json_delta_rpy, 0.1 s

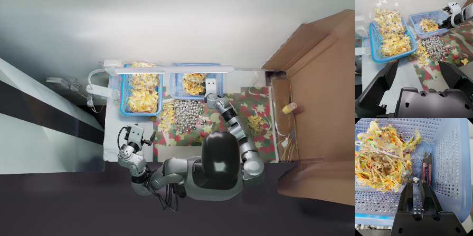R 406 8 34, 60 8 -80, 11 -99 -1, 12. L 154 286 178, 76 -28 -58, -32 -95 4, 82. Camera 2 133 1129, 22 2 -98, 8 -100 0

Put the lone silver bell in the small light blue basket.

{"right": {"position": {"x": 0.4, "y": 0.6, "z": 1.0}, "grip": 0.00}}
